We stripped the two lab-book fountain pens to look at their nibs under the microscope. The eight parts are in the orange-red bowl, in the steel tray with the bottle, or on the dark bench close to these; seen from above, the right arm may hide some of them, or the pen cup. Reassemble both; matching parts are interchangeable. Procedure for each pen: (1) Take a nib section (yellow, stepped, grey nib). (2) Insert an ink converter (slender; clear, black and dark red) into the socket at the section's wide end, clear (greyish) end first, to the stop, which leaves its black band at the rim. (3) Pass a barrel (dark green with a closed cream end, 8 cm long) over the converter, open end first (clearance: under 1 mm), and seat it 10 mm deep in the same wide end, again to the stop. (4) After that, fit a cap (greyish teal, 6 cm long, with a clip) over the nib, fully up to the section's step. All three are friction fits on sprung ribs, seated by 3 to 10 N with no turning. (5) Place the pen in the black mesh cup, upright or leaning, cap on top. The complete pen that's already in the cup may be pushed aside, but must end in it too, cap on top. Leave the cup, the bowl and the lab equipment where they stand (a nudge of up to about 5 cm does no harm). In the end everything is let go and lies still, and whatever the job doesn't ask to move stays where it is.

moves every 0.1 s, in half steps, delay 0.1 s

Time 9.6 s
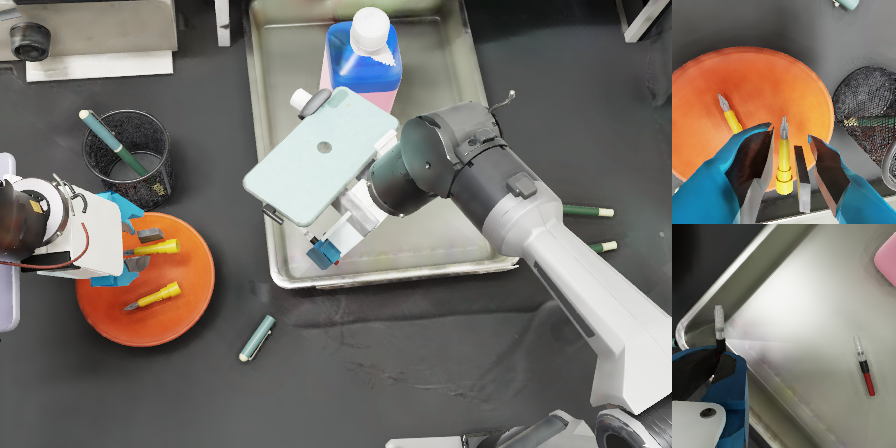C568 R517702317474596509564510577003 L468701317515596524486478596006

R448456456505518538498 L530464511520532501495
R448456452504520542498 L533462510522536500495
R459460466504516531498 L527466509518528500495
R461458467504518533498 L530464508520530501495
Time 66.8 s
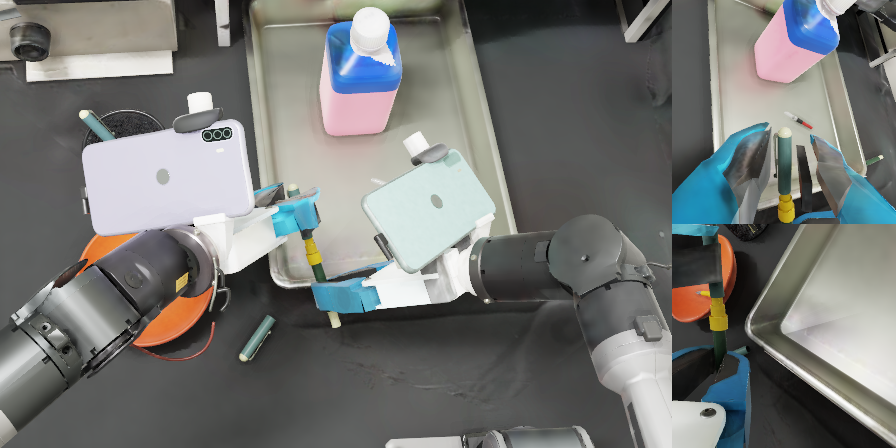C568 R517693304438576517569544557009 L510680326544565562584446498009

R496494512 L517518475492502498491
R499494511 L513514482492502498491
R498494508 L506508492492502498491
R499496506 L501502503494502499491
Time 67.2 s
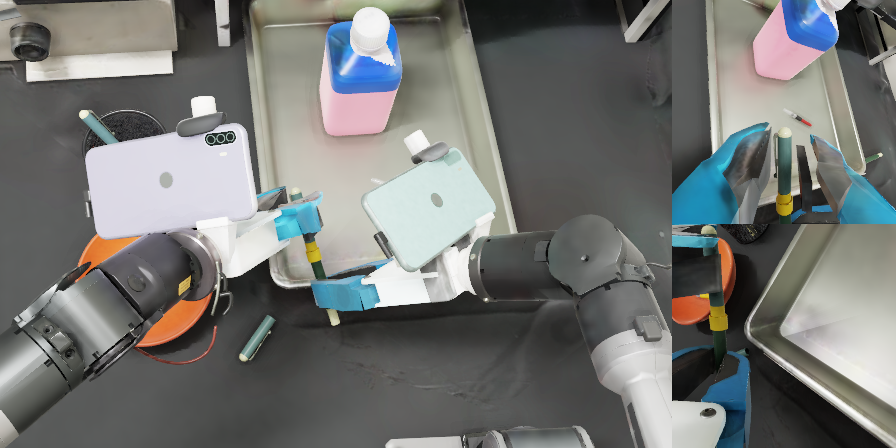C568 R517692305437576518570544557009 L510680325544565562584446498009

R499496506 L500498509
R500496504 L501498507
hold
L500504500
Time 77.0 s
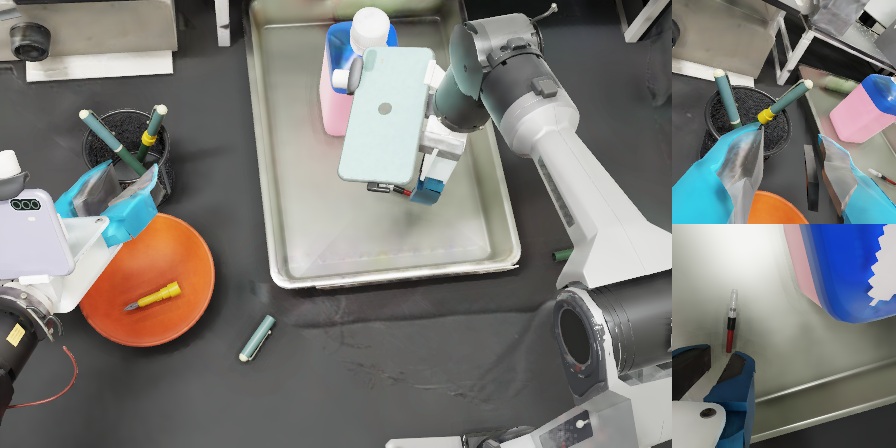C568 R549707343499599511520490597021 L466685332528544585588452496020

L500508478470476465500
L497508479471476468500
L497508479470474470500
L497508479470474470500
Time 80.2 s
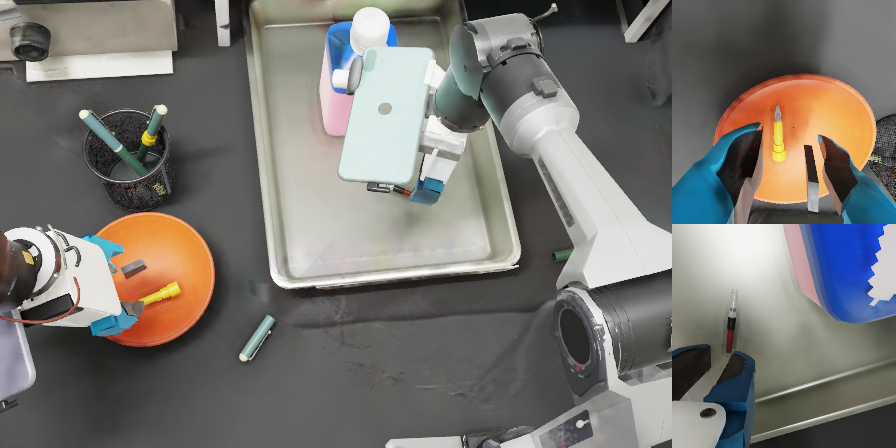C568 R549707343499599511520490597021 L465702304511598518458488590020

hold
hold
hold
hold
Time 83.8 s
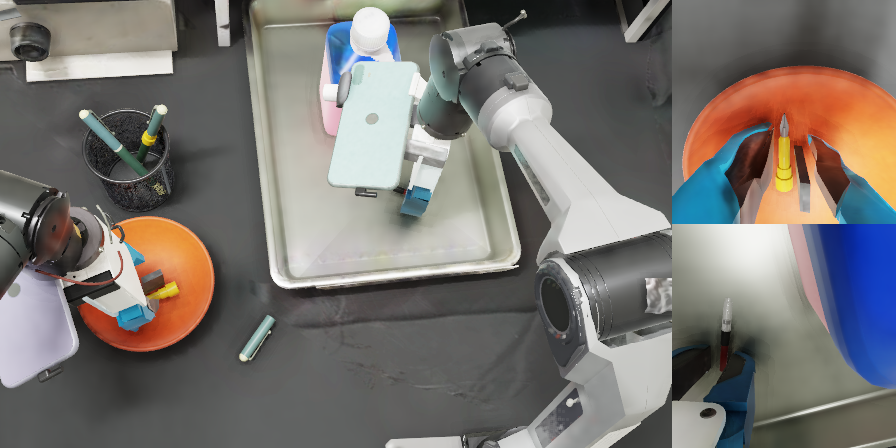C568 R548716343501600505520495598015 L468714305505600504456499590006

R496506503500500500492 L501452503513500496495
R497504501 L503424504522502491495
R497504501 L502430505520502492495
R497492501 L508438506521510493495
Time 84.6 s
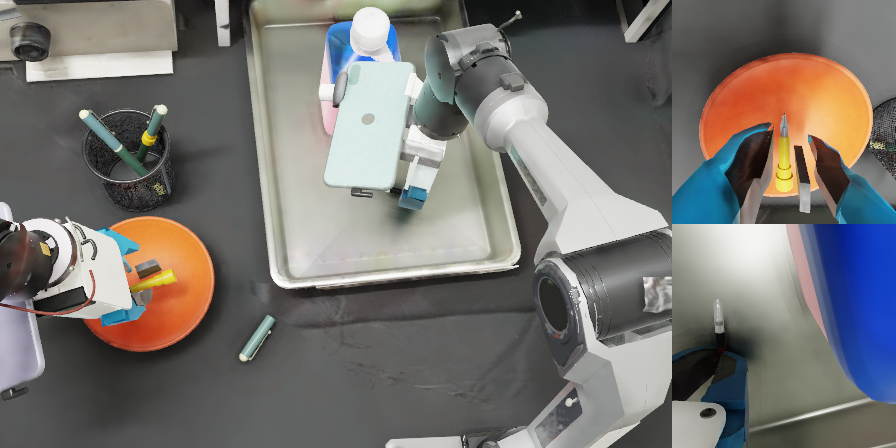C568 R546715343500600507520493598003 L468702307511597520467485593006

R470430483513512515498 L530470517517528497495
R457434470513518522498 L532468516518532496495
R462444470510518521498 L530470515517528497495
R452446467511520523498 L530468515517530497495
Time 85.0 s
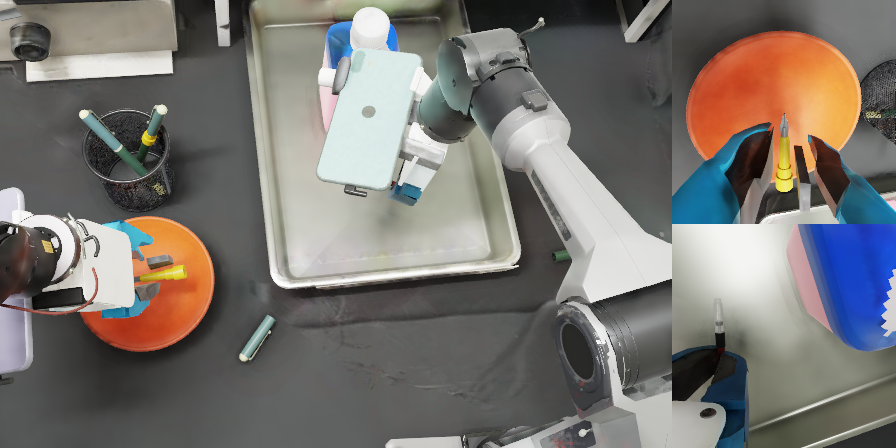C568 R541707341493599514528489595003 L471700309515596525483478596006

R444446465513522529498 L532466516519532498495
R451452469512518526498 L529468514517528497495
R446452464508520529498 L530464515520530496495
R443452458507522530498 L532462516521532497495
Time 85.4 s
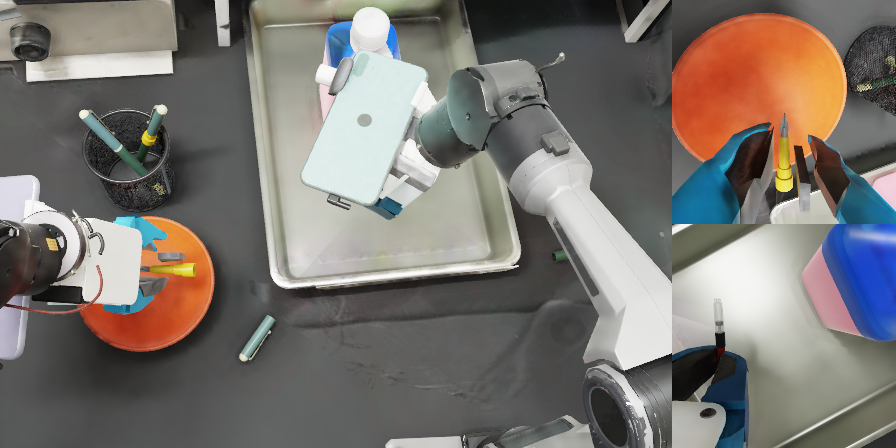C568 R533701335482596519540489591003 L473699311518594529499471596006

R450458462506520528498 L530464515519528498495
R446458455504520531498 L530466515519528498495
R444460452502522532498 L530464515521530499495
R452464458502518528498 L529464514519526498495
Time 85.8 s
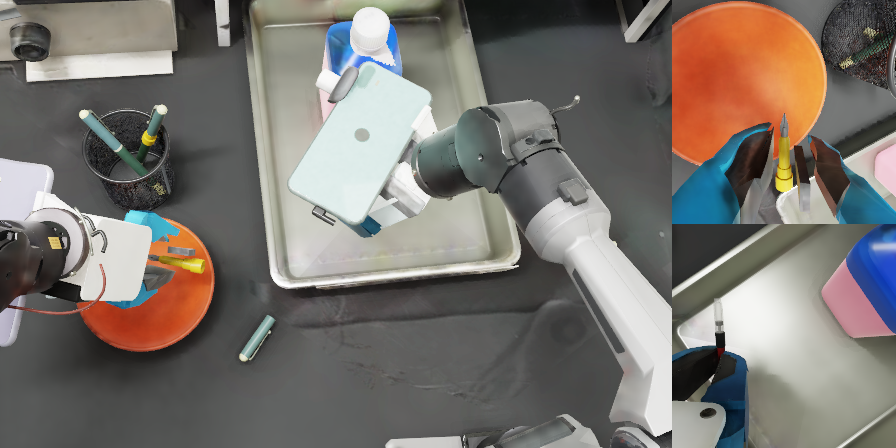C568 R525697328471593523551495586003 L476697313522592533515464592006

R448464452498520530498 L530462515521528499495
R447466445496520534498 L530462515522532500495
R455468451496518530498 L529462514520528501495
R455472446494518530498 L529460514521528502495
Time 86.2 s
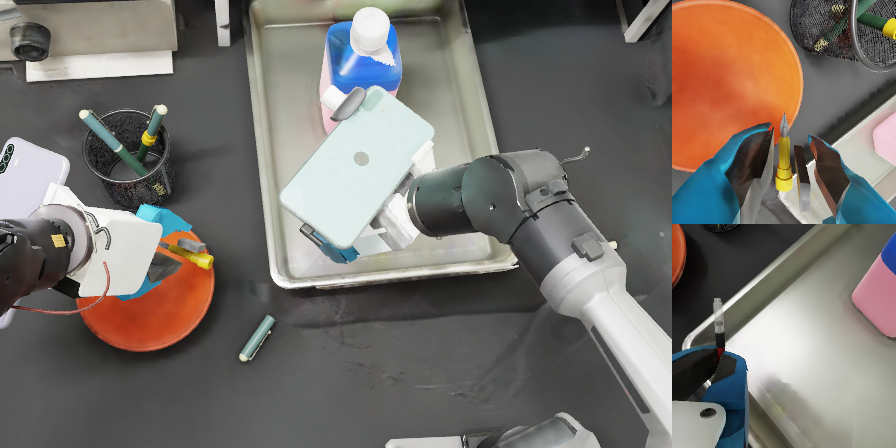C568 R517695320460588525561505579003 L479695315525589537531456584006

R451472442490520533498 L530458515524530501495
R460474451491518527498 L528460516521526499495
R460478446488518530498 L528458516524528501495
R459480439484520532498 L530456517525532504495
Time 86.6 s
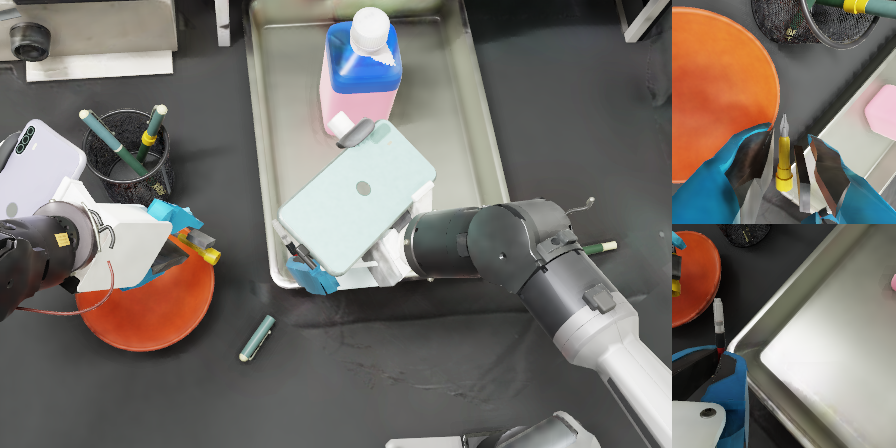C568 R510694311450583524567519572003 L481692317529586541545450574006

R469480451488516528498 L527460513520524501495
R468480453485516526498 L526458515521526502495
R467480454485518526498 L530452517526530502495
R469478469487514522498 L531446522533536505495
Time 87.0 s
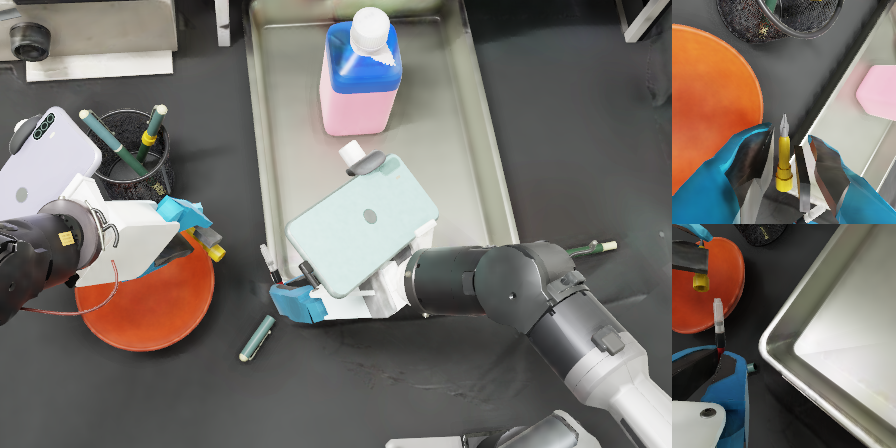C568 R506694303442579522570534563003 L483690319532584544557446562006

R475476483491510518498 L533442523535538506495
R484474496496506512498 L533442523534538508495
R491476500501504507498 L532444521534536508495
R496480500 L532442521536536509495
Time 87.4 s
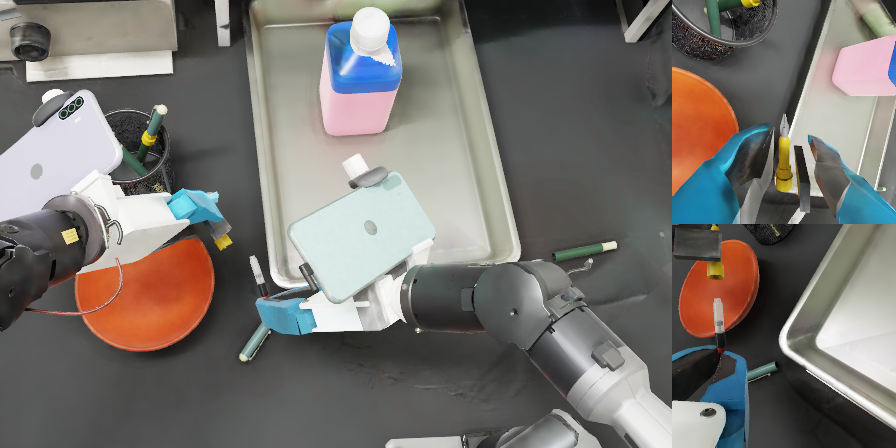C568 R502694299438576520571543556003 L486686322536579550572442539006

R497480501 L530438524536534509495
R497482501 L523448516527524504495
R497482501 L523452512525522504495
R497484501 L524450510523520503495
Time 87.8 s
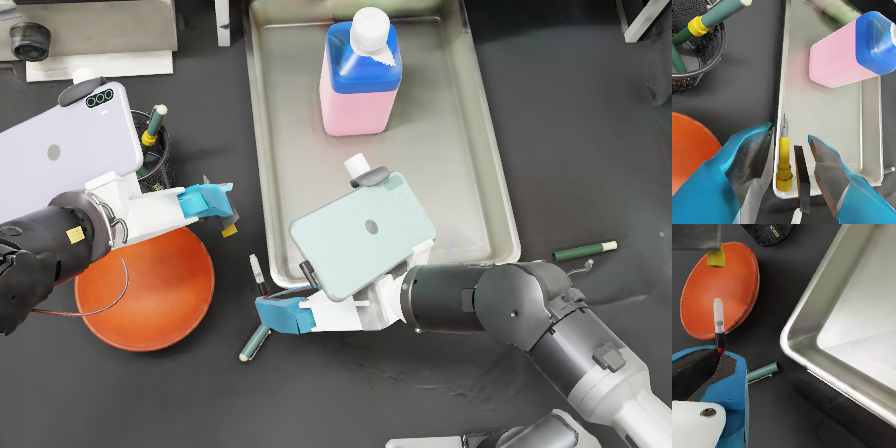C568 R502693300438576521571543555003 L489682325540574554581444517006

R498488499 L523454507521518502495
R498492499 L522464500516514499495
R498494499 L521470493513510497495
L521476488510508498495
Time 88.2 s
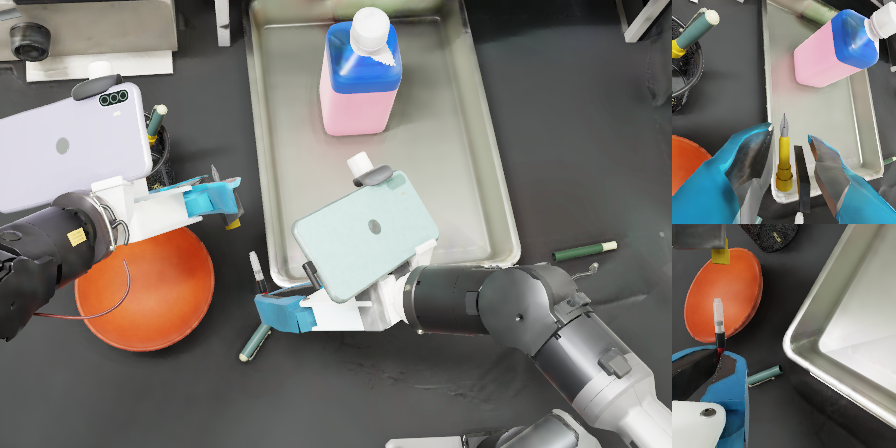C568 R502691300437574522571543556003 L490679326543571556584446505006

L520478487508504497495
L517480488506502496495
L513478493507500495495
L511476496505498494495
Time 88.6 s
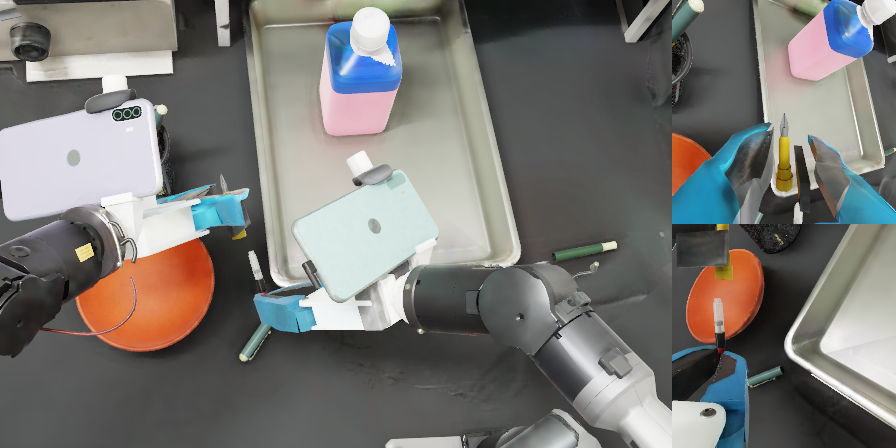C568 R502691300437574522571544556003 L492680324544570556585447501006

L509474500505498494495
L508472502505498494495
L508472502503500495495
L508472502503500495495
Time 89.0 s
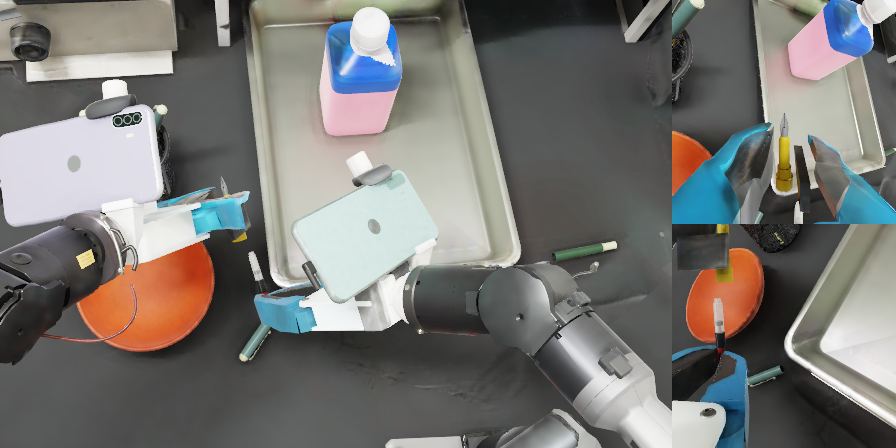C568 R502691300437575522571544556003 L492680323544570557585447500006

L508476502
L507482499
L506490496
L504496497
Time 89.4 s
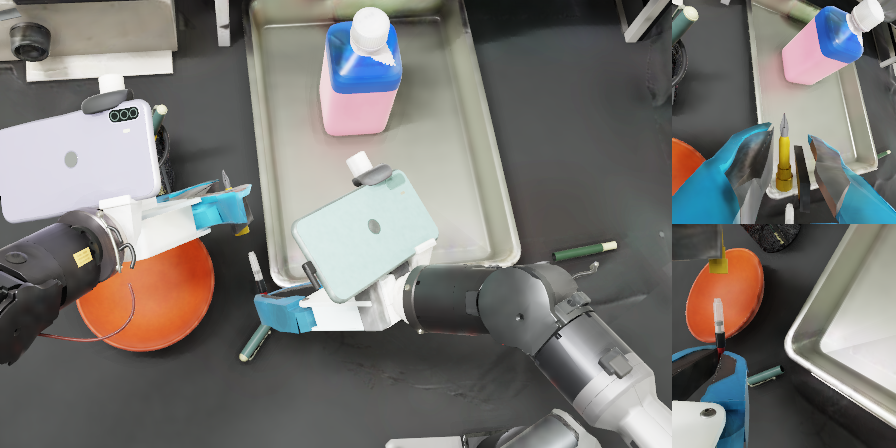C568 R502691300437575522571544556003 L493677324545568558584445500006

hold
hold
hold
hold
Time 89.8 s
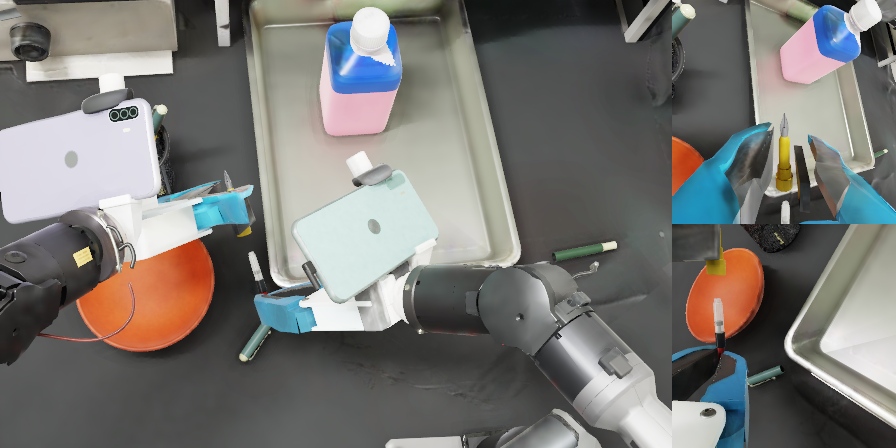C568 R502691300437575522571544556003 L493677324545568558583445500006

hold
L503506495
L505510489
L505512485
L503512490
L501510494
L501510494
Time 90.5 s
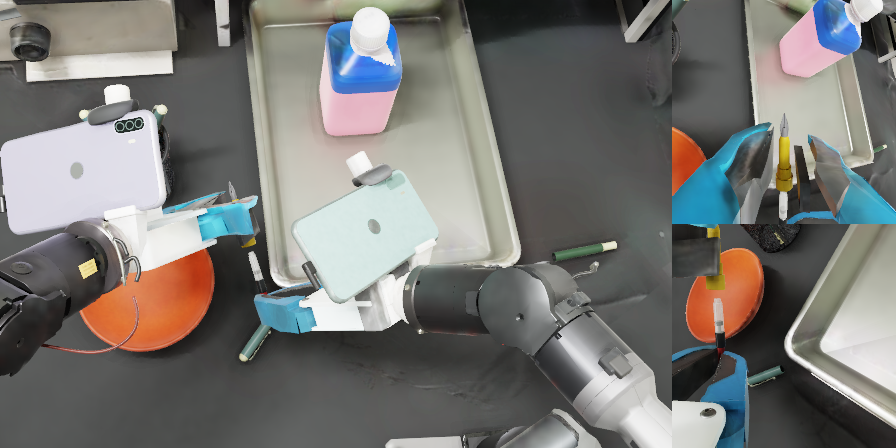C568 R502691300437575522571544556003 L495678321546569557583444500006

L502510492
L503510490
L503508495
L500504500
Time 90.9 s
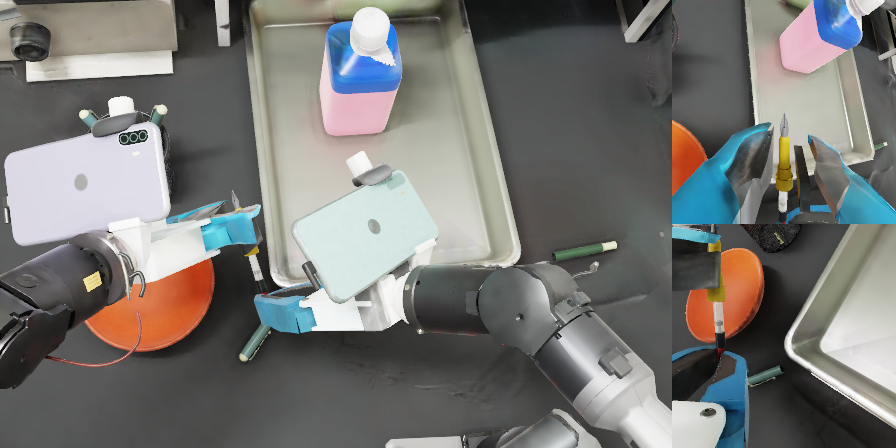C568 R502691300437575522571544556003 L496679319546569557583444501006

L498502504
L498502504
L498502504
L498502504
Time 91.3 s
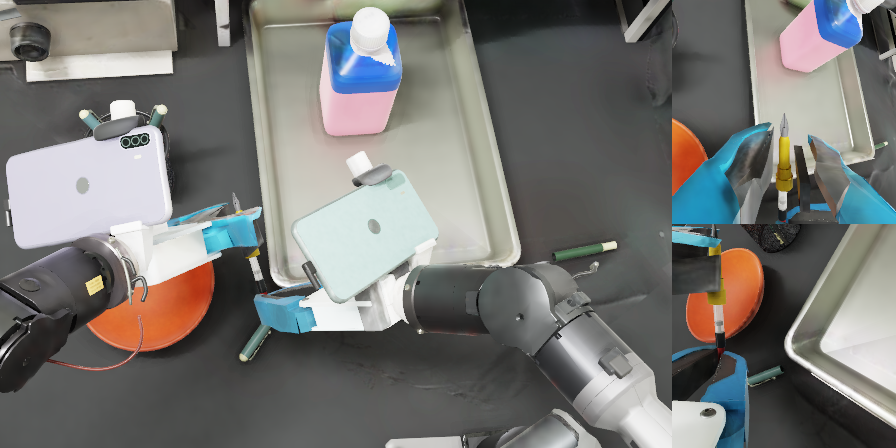C568 R502691300437575522571543556003 L496679319545568557583444501006

L496502503
hold
hold
hold
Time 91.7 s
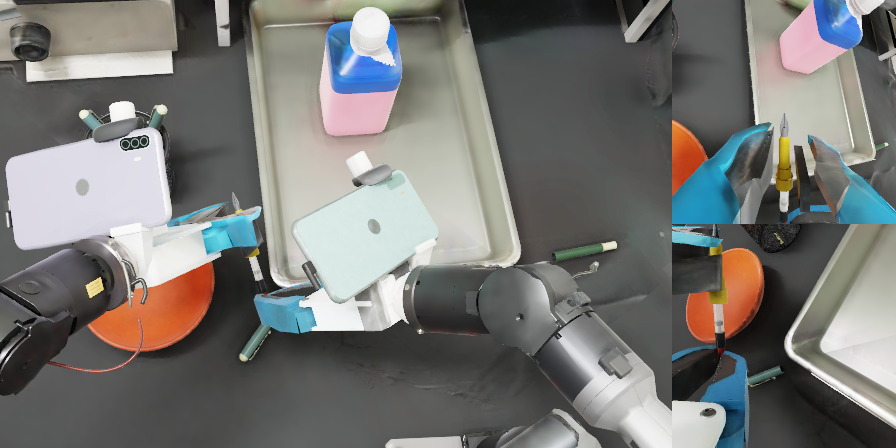C568 R502691300437575522571543556003 L496680319545568558583445500006

hold
L500502500
L499502497
L501504494
L504506491
L505506489
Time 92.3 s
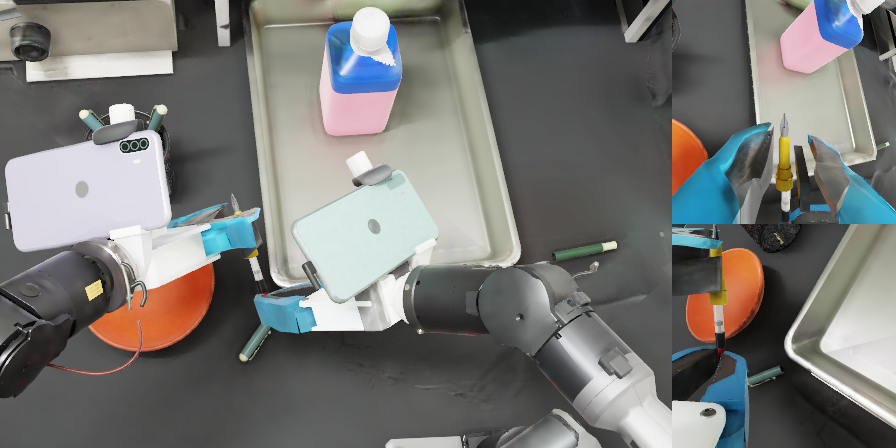C568 R502691300437575522571543556003 L495680319545568558583445500006

L505506489
L505506489
L505506489
L508510484
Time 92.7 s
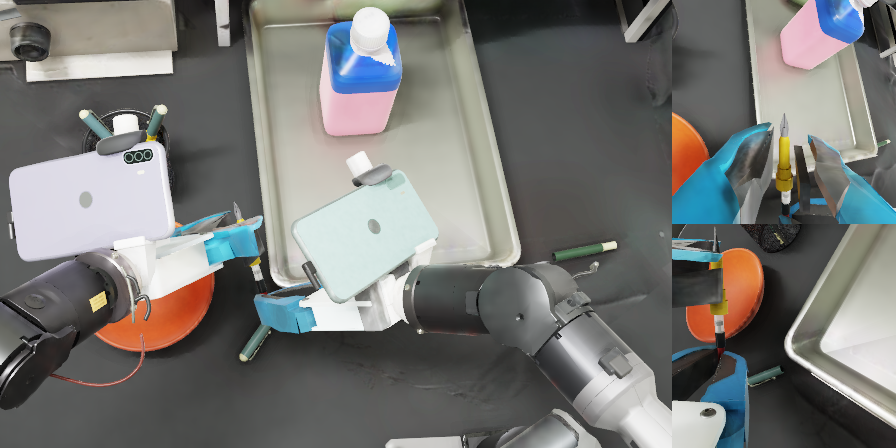C568 R502691300437575522571543556003 L496681317545568558583445500006

L511512479
L513514475
L512518472
R500498504 L512522470
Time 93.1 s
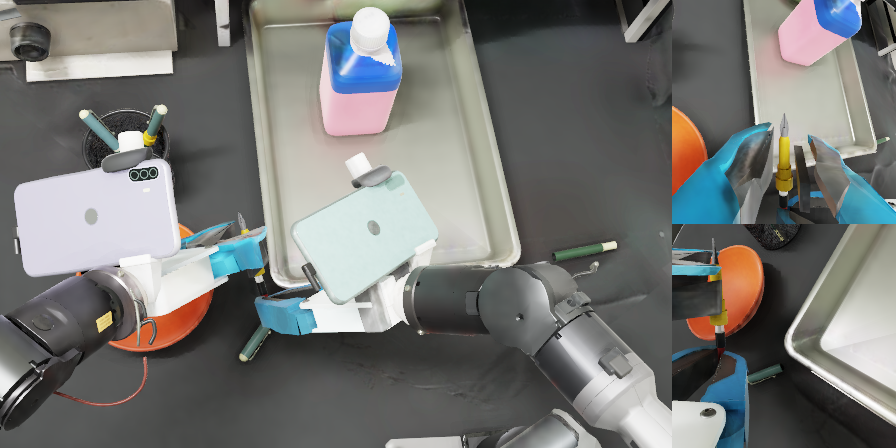C568 R502692299437575521570543556003 L497682315545567559584445499006

R499498506 L513524469
R498496508 L513522473
R498496508 L510516480
R497494510 L508512484
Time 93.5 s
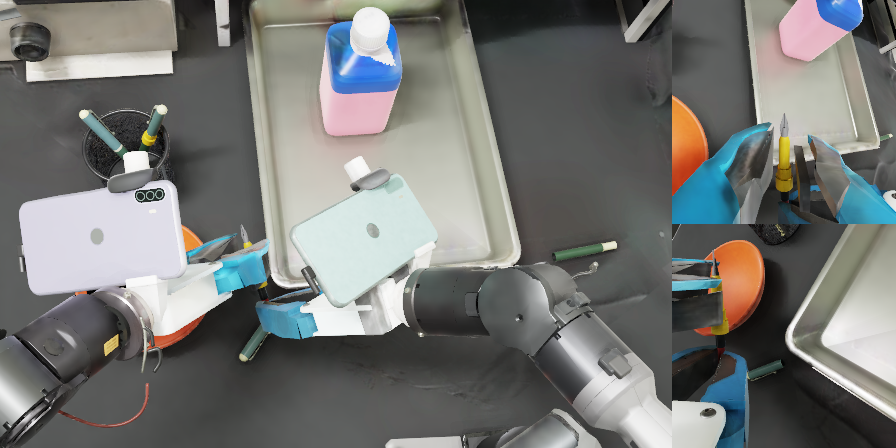C568 R502692298437576520570543556003 L498684312544567560584446499006

R497494510 L510512485495502497495
R498494508 L510512485494502499495
R498496508 L506510492494502499495
R498496508 L504506497494500499495
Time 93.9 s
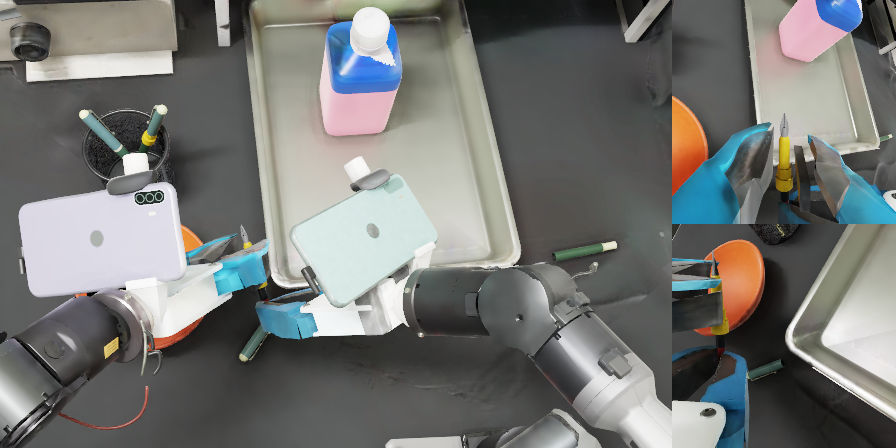C568 R502692298437576520570543556003 L498684312544566560584445499006

R498496508 L503504499
R498496508 L500500504
R499496506 L498498508
R500498504 L498498508
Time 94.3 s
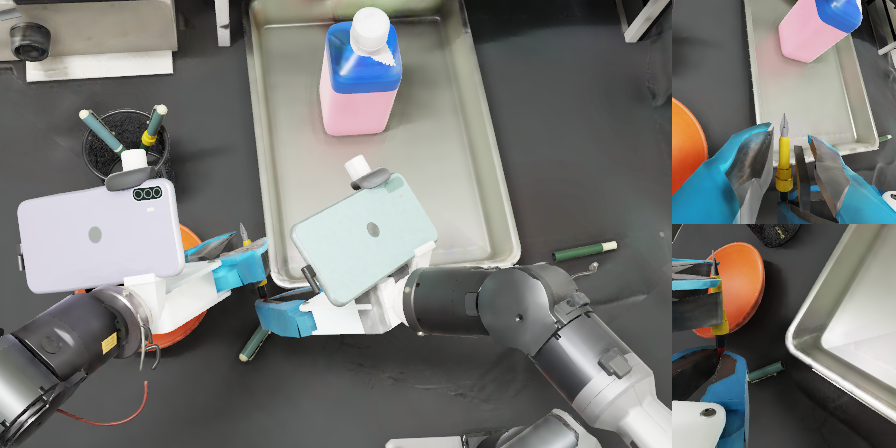C568 R502692299437575521570544556003 L498683313545566560584445499006

L500500504
hold
hold
R502502496 L498504499
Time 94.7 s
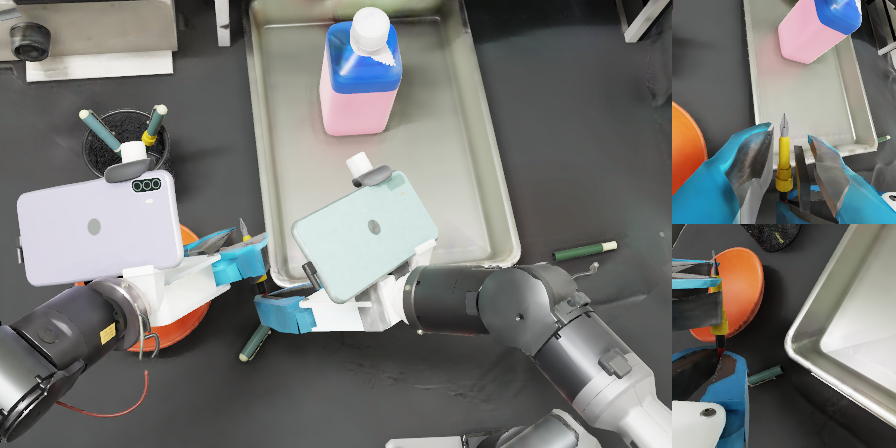C568 R502691300437574522571544556003 L498683314545567559583445499006

R500502496
R500500496
R500500496
hold
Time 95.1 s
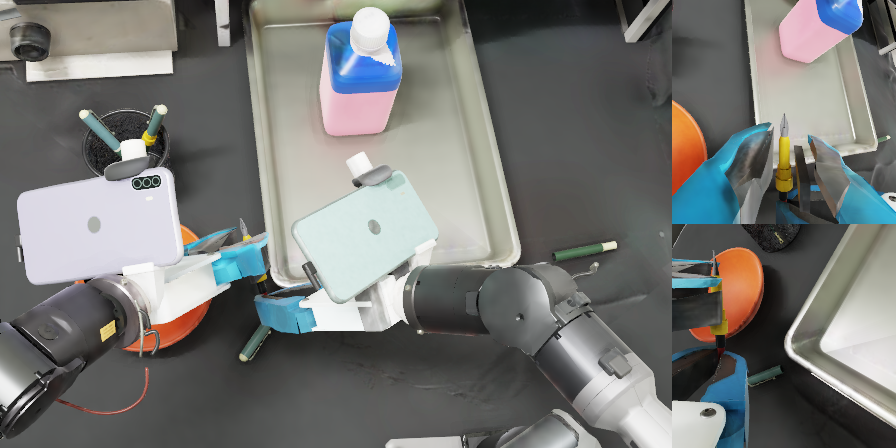C568 R502691300437574522571544556003 L498683314545567559583445500006

hold
hold
hold
R499502497500498500522
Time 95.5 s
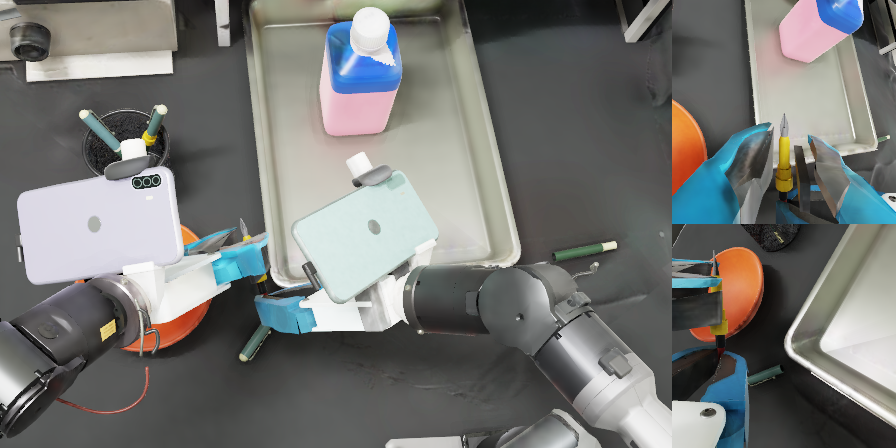C568 R502691299437575521571543556003 L498683314545567559583445500006

R499500497500498500522
R499502497500498500515
R503508490 L499496506
R503510490 L499494506
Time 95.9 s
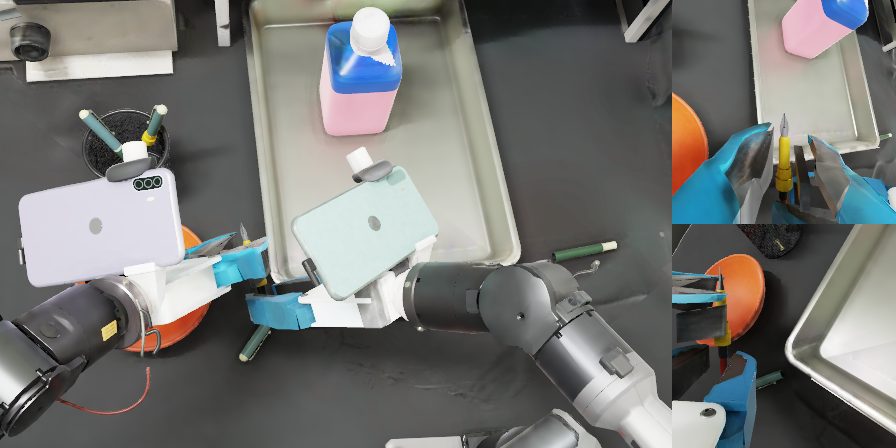C568 R501690301436574523570543556024 L498684313545569557583445501006

R504510491 L499494506
R504510491 L499494506
R514500489 L500494504
R522490487 L500496504
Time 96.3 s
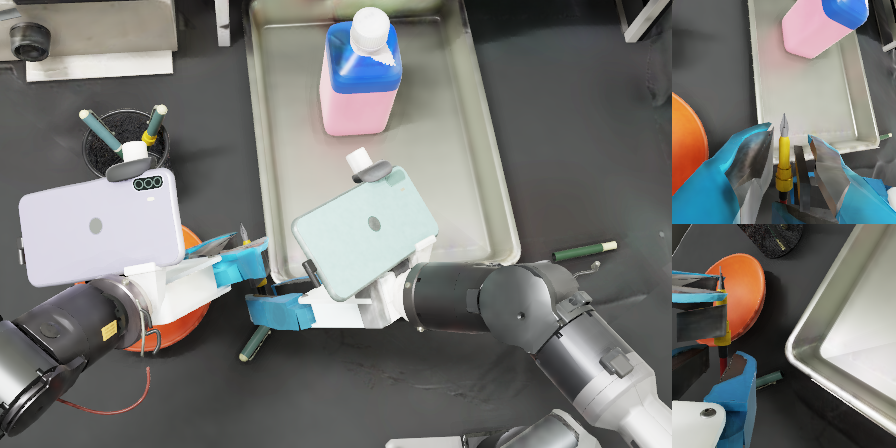C568 R502690300436574522570543557024 L498684313545569557583445501006

R544486497504494491500 L500496504
R561484508513490484500 L501496503
R574498521521484475500
R581512529525480468500
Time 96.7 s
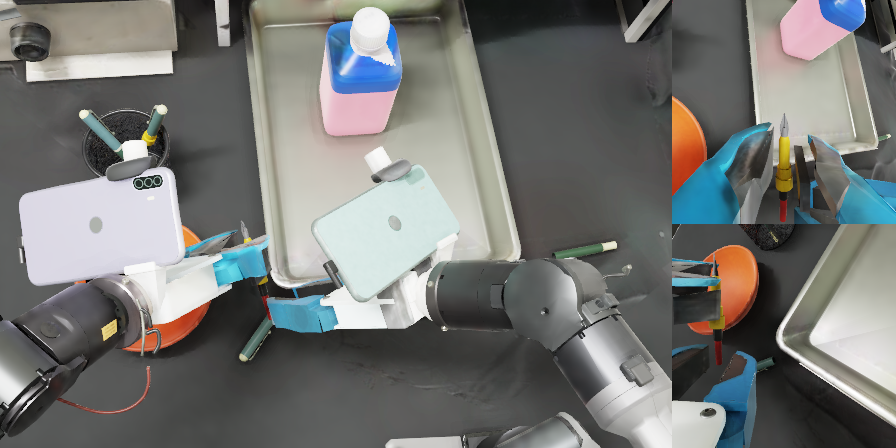C568 R508689300439576522571539559024 L498683313545568558583445501006

R564516525521482472500
R565518526521482472500
R572520529519480471500
R564518528515482474500
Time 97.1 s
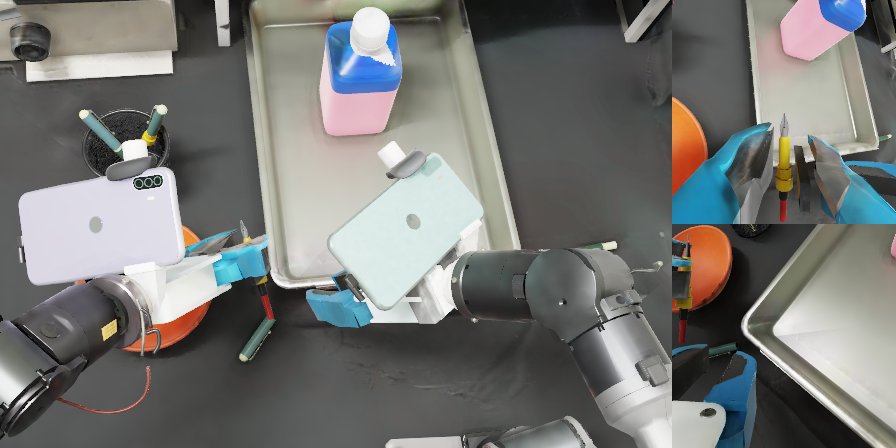C568 R519691304448582526569522569024 L498683313545568558583445500006

R569516528514480471500
R575518529513478469500
R571518524510480471500
R577518525509478469500
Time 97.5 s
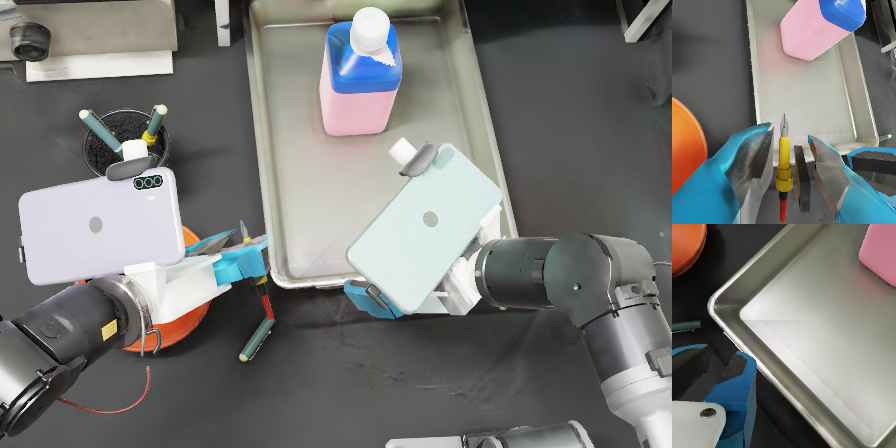C568 R529693309457586528563506577024 L498683313545568558583445500006

R582518523507478468500
R576516522506478470500
R581516522505478471500
R587514523504476469500
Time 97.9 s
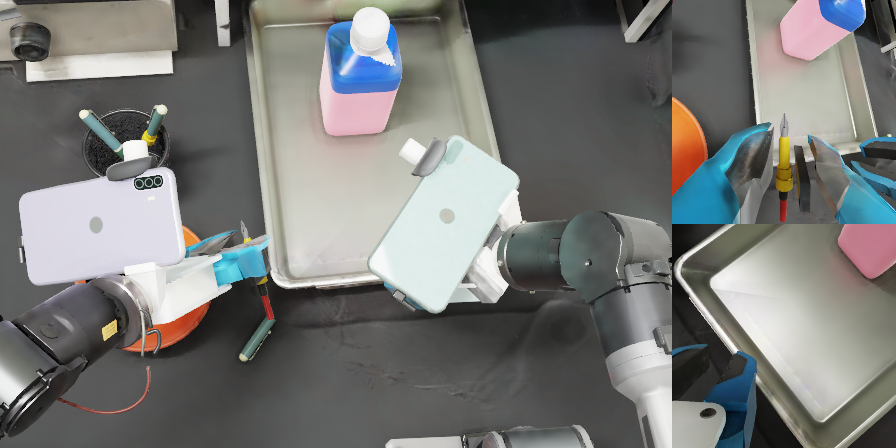C568 R541696312467590528555494583024 L498683313545568558583445500006

R581512521504476470500
R584512520501474471500
R589512520499472470500
R585512518498474472500
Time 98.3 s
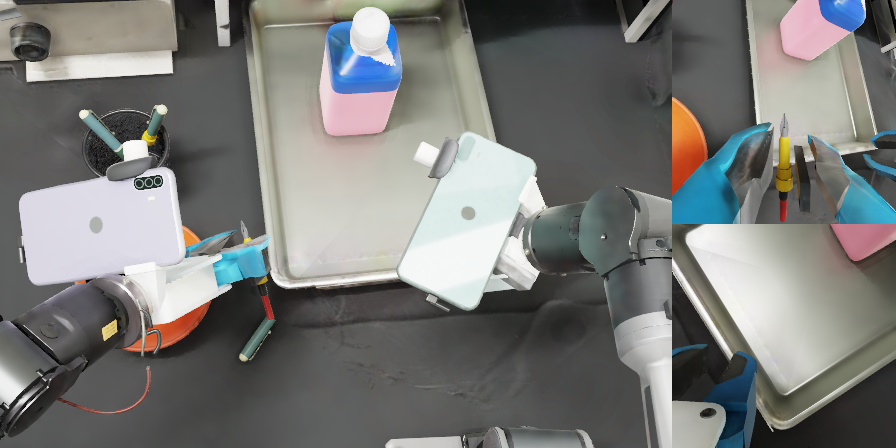C568 R553697316476593527543485589024 L498683313545568558583445500006

R588512517496472471500
R592510517496472473500
R588510517495472475500
R590510516495470475500
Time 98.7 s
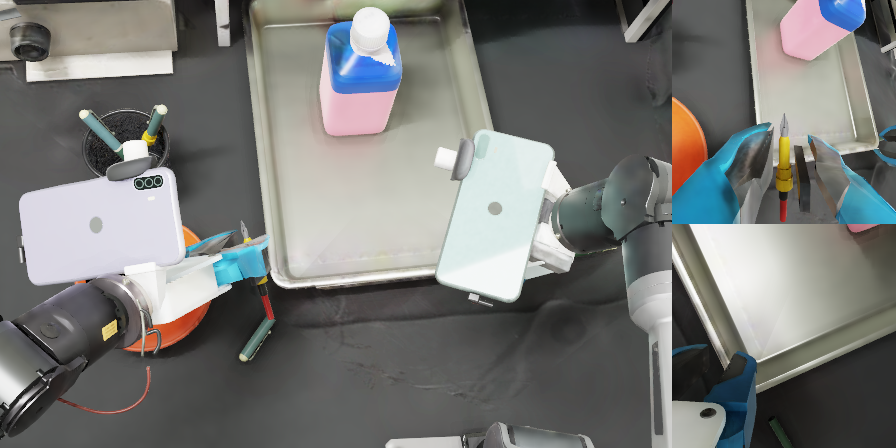C568 R566699319485596523528482594024 L498683313545568558583445500006

R593512515492468476500
R589512515491470478500
R590514516491470478500
R592514517488468479500
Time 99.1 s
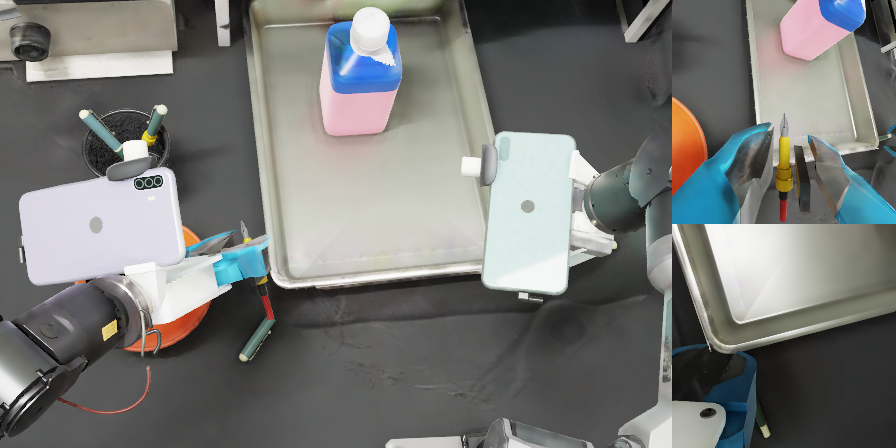C568 R578701322492598519511482598024 L498683313545568558583445500006

R590514516489468481500
R584514515488470483500
R572514512489474486500
R563514509491476487500
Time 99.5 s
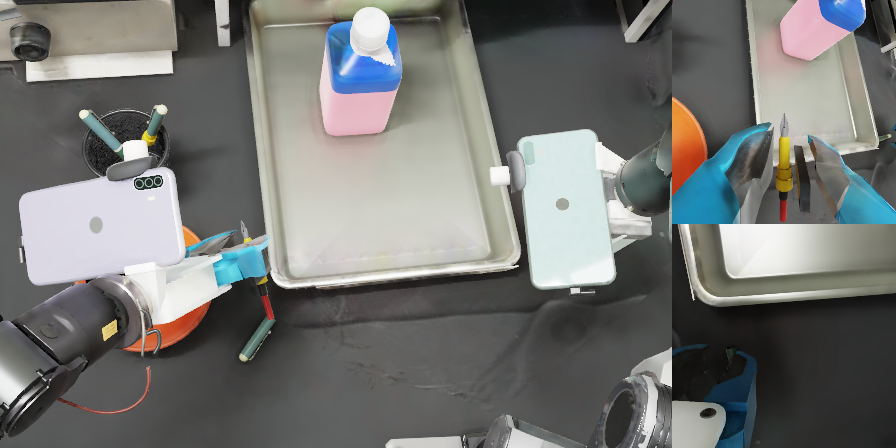C568 R590703325498599513494486599024 L498683313545568558583445500006

R555512507492480489500
R548510506494484490500
R539506506496488491500
R533504505497490492500
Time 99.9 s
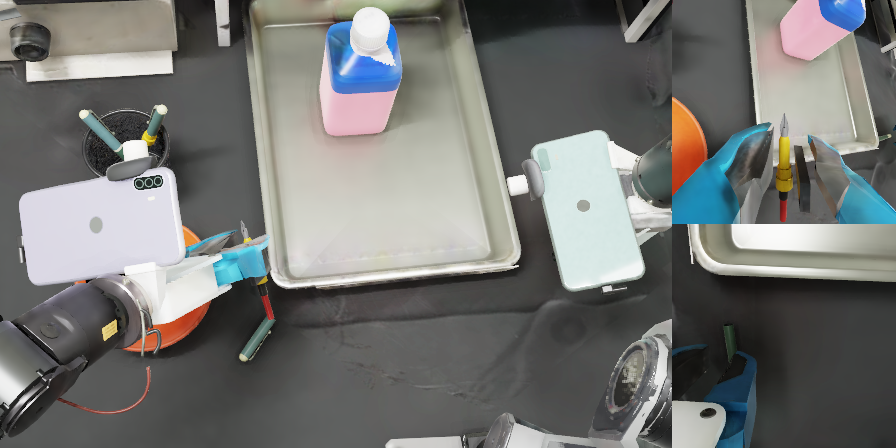C568 R597705326500600510484491598024 L498683313545568558583445500006

R532504507496490494500
R532504507498490495500
R532506507498492495500
R532506507497492492500
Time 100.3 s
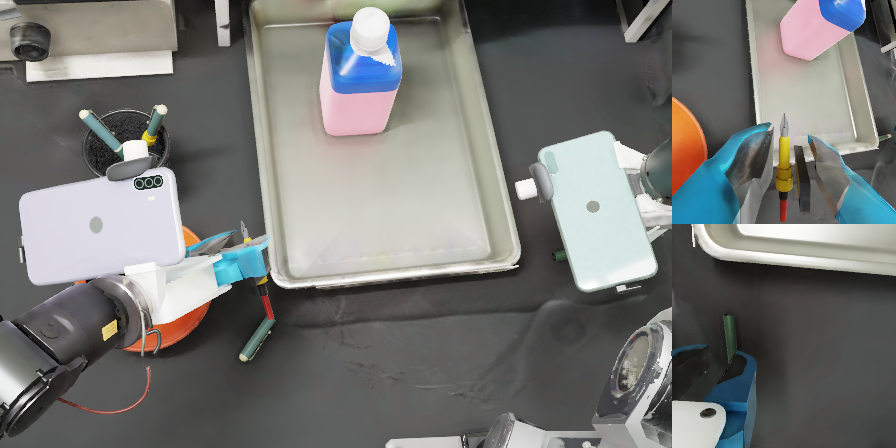C568 R600706326500600508480492598024 L498683313545568558583445500006

R530504508497492492500
R525502508499494493500
R520500505500496496500
R517500506
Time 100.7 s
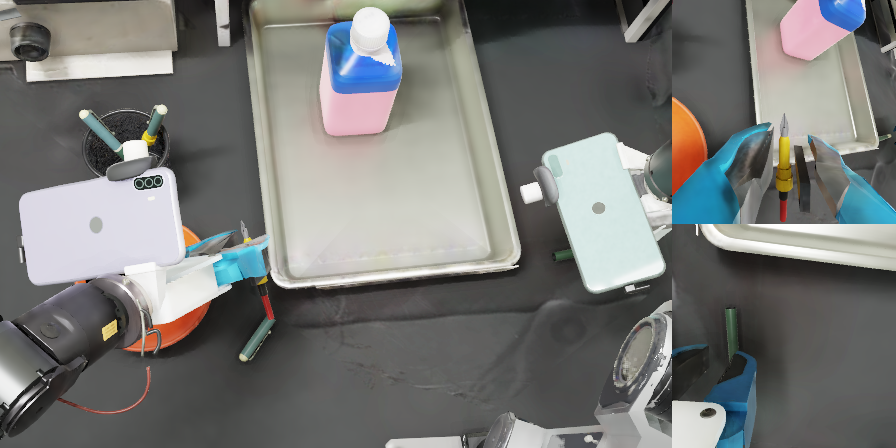C568 R602707326501600507478494597024 L498683313545568558583445500006

R515500505
R514500507
R512500504
R510498503
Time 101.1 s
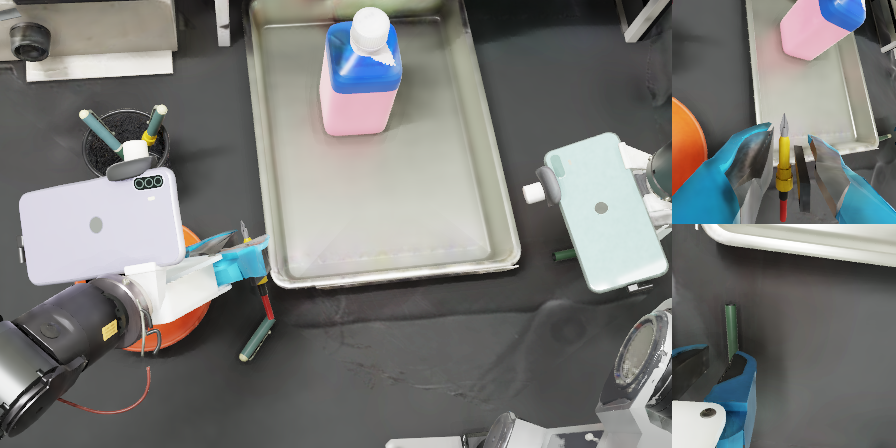C568 R603707327502600507477494597024 L498683313545568558583445500006

R506500501
hold
hold
hold
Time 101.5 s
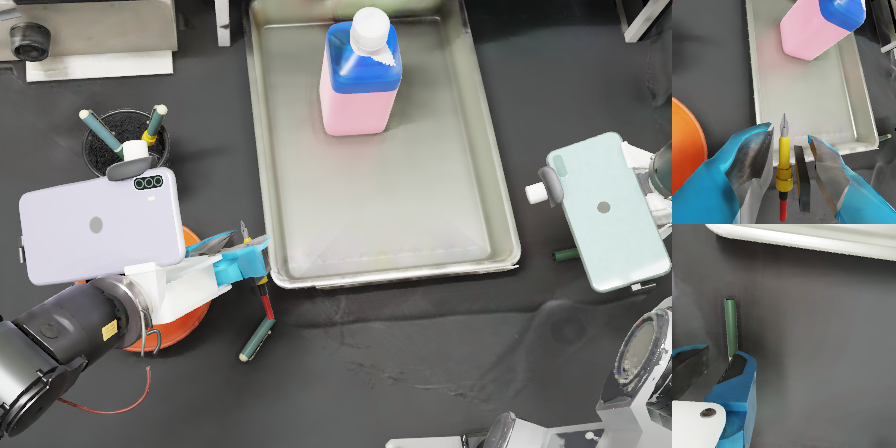C568 R604707327503600507476494597024 L498683313545568558583445500006

hold
R494512499497500501500 L504492515
R490524497492500503500 L510482530
R487534498491500504500 L516470553
R484538496488502505500 L518466567500498500495
R484538496490502506500 L518468572
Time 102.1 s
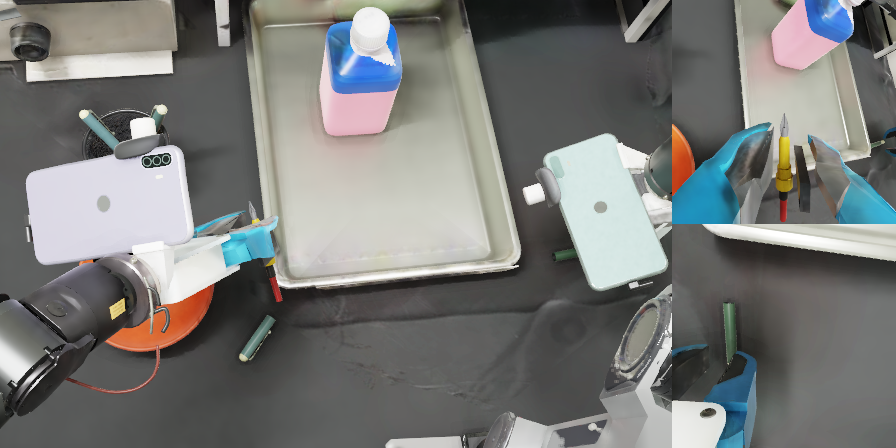C568 R603711327501600504476497597024 L500679319545567559583444499006

R486532497493502505500 L517472573
R488526496 L518476576
R488520496 L514482565497500501495
R488518496 L514494543
